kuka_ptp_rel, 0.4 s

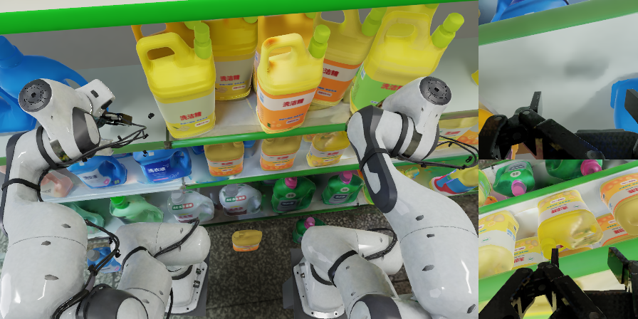R joints -6 -52 -9 -155 1 123 -10, 359 -323 374, 34 6 -94, 8 99 9, 56. L joints 1 -54 30 -152 14 128 19, 355 444 399, 47 -1 -88, 4 100 0, 87. Camera -183 47 1138, 49 1 -87, 3 -100 1

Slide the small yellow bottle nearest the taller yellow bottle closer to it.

R: PTP_REL {A1 0.36, A2 14.04, A3 -7.97, A4 6.00, A5 5.35, A6 -4.21, A7 -2.18}
R: GRIP(31.9)
